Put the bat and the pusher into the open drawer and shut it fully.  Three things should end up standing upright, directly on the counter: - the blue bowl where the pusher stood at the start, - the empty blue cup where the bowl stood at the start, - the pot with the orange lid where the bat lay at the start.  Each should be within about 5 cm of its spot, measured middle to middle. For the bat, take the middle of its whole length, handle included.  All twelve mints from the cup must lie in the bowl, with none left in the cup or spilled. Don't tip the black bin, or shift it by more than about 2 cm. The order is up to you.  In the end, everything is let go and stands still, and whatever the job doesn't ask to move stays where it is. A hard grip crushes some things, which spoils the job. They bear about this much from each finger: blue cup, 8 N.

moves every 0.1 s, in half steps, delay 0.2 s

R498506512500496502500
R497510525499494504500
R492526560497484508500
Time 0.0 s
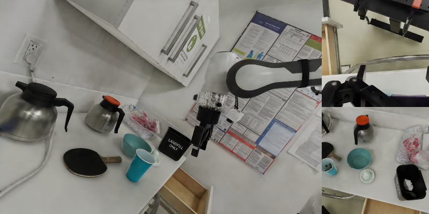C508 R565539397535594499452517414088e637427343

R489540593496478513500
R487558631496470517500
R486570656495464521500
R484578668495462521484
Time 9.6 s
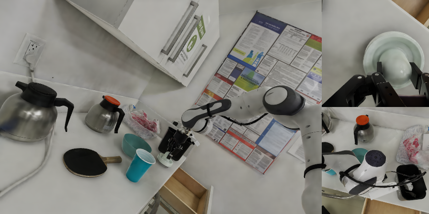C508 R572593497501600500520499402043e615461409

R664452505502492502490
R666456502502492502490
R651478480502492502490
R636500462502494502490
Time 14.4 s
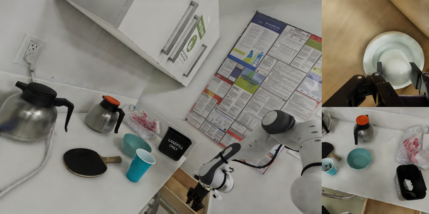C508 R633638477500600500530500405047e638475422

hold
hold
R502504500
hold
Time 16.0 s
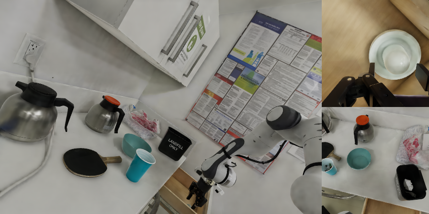C508 R631628479500600501531500405063e637468418

R358378466500486498500
R353384463500484498500
R355392450502484498500
R360396439502484498500
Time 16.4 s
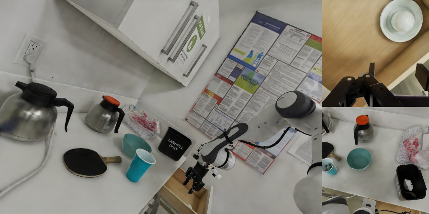C508 R612611478501600501538500407063e630456409

R368402424502486498500
R372404413502486498500
R377406405502488498500
R380406398502488498500
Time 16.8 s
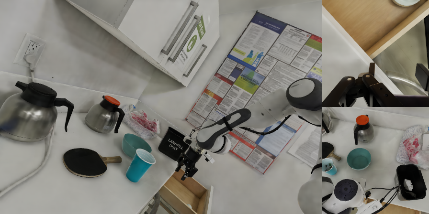C508 R590597470502600501545500411063e623447398

R383408392502488498500
R387410387502488498500
R390412384504488497500
R392414382504490497500
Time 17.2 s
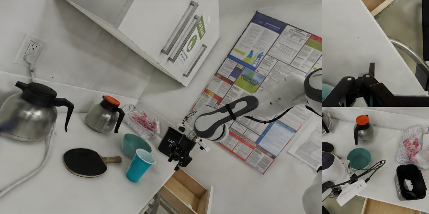C508 R567583454503600502552500415063e619439385

R392418382504490497500
R392420382504490497500
R386428385502488498500
R381434390502486500500
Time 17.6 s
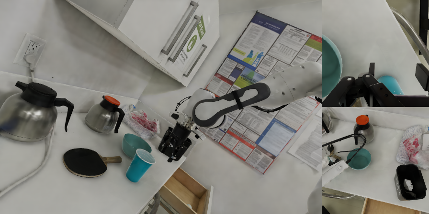C508 R552572439504600503556500417063e618435375

R369446402502486500500
R358458411502484498500
R358486438502482498500
R359512460500482498500
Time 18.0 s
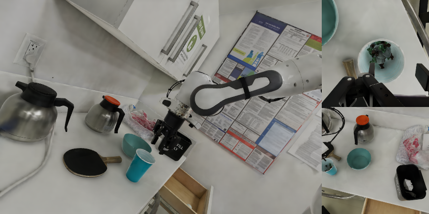C508 R534563422505600505562501422063e616433368

R368550497499482496500
R376578522497482496500
R389596544497484496500
R403606556495486497500
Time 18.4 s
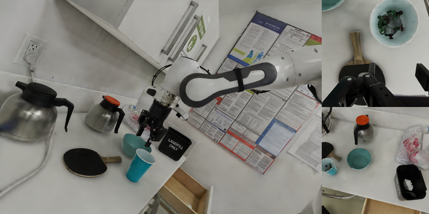C508 R515564415506599509571502430063e607438372

R419596558498488498500
R429582553498488498500
R441558537498488500500
R449538526498490502500
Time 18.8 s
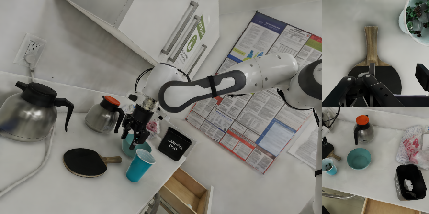C508 R506578423508599508574500433063e597448382

R460520514498490502500
R469510509500492502500
R476504503500492502500
R480504501500494500500
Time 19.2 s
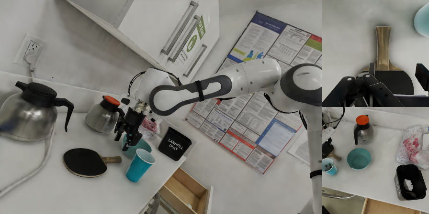C508 R503582426507599508575499434063e593454385

R482504501500494500500
R482504501500494500500
R486504500
R490504501
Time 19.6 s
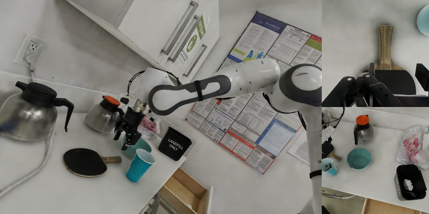C508 R501582426507599508576500435063e592454385

R496502501
hold
hold
hold
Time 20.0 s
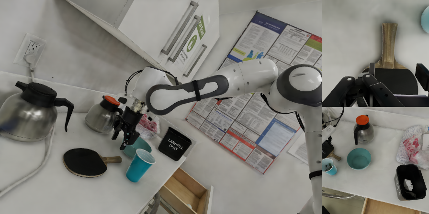C508 R500583426507599508577500436063e591455386

hold
R504508501
R507518505504500497500
R512544514507500493500
R517568520513500490500
R515584522513502490500
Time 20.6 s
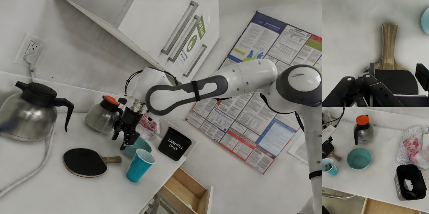C508 R501584427508599509577499437063e590456386

R511592521511504494500
R501582518508506499500
R496570517507506503500
R492550513505506505500
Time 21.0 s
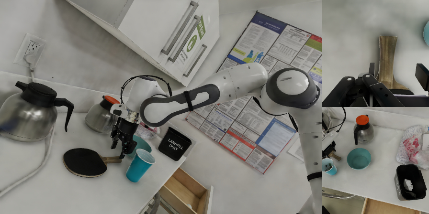C508 R505596430515598514578497438063e586462387

R489534510505504505500
R487518506505504505500
R486510504503504508500
R486504502503504508500
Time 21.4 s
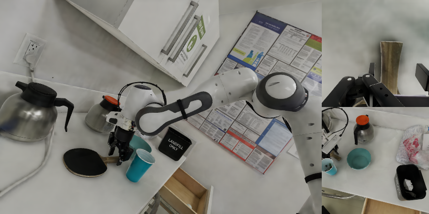C508 R506602431516598515578496438063e584466388

R488504502503504508500
R490504501503504506500
R492504501503504506500
R494504501503504504460
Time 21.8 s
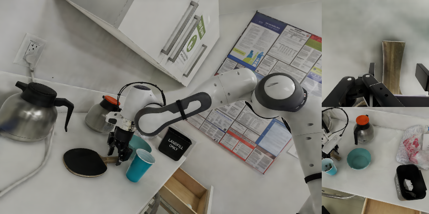C508 R505603431515598515578497438063e583466388

R498504498503504504460
R500502498500502502460
R502502498500500500460
R504500497500500500462
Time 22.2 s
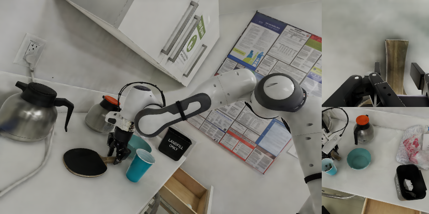C508 R504603432514598516577500436044e583467389

R504498497500500500471
R504500497500500500471
R504500497500500500472
R504500497
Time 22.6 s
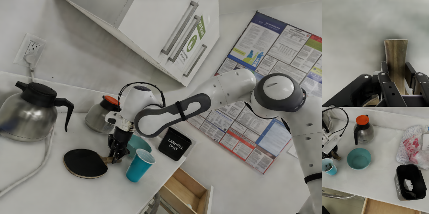C508 R504603432513598516577500436029e583467389

R504500497
R504500497
R504500497
R504490497
R504480497
R504456499
R502432500
R502418500
